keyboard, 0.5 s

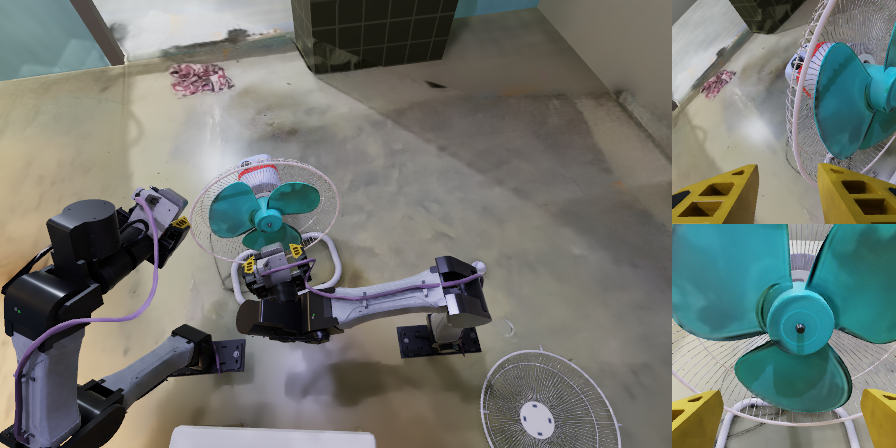R -143 689 308, -31 21 93, 95 -4 32, 79. L -307 545 325, 19 51 84, 80 42 -43, 34. Camera 1088, -1 87 49, 100 1 0

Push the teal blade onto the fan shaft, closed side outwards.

R> d1 r1
